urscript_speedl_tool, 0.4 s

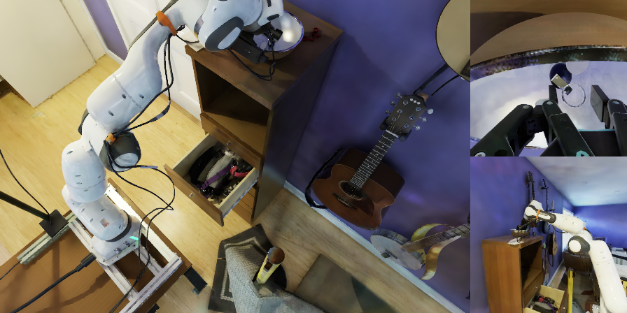R 111 683 787, 39 79 48, -77 0 63, 38. Camera 1327, 0 89 45, 100 0 0

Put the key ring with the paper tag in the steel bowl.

speedl(in_tool([-0.016, -0.022, -0.118, 0.06, -0.12, 0.34]), a=5)
rq_move(141)
